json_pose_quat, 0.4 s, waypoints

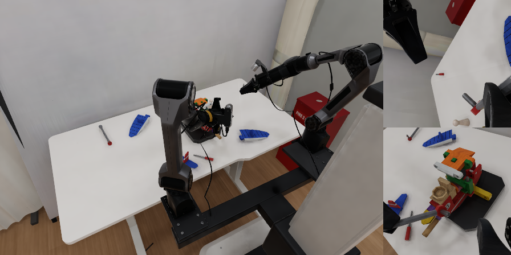R 286 -149 255, 46 65 -60, 67 -70 -24, 19. L 214 -21 219, 24 -90 -36, -44 23 -87, 8. Camera -392 449 840, 66 -33 -68, -45 -89 0
{"right": {"position": [0.286, -0.149, 0.255], "rotation": [0.263, -0.850, -0.281, -0.360], "gripper": 0.019}, "left": {"position": [0.214, -0.021, 0.219], "rotation": [0.029, 0.257, -0.784, 0.564], "gripper": 0.008}}

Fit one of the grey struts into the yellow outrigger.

{"right": {"position": [0.289, -0.153, 0.256], "rotation": [0.246, -0.847, -0.291, -0.371], "gripper": 0.018}, "left": {"position": [0.198, 0.038, 0.300], "rotation": [0.084, 0.352, -0.745, 0.561], "gripper": 0.000}}
